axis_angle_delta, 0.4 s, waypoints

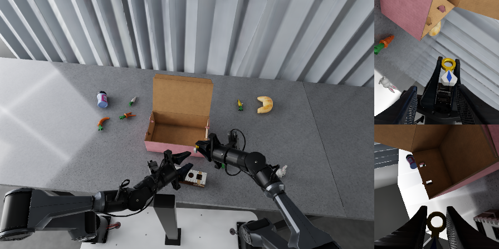R 260 -87 163, 52 72 -46, -41 -26 -88, 20. L 199 -41 170, 67 -70 -26, 56 23 80, 41. Camera -100 -31 834, 56 -1 -83, 3 -100 3

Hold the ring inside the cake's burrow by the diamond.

right position: -0.1 -0.1 -0.2; rotation: -0.52 0.73 -0.44 0.3; gripper: 0.0
left position: 1.0 -0.4 2.5; rotation: -0.07 -0.99 0.07 6.7; gripper: 4.0
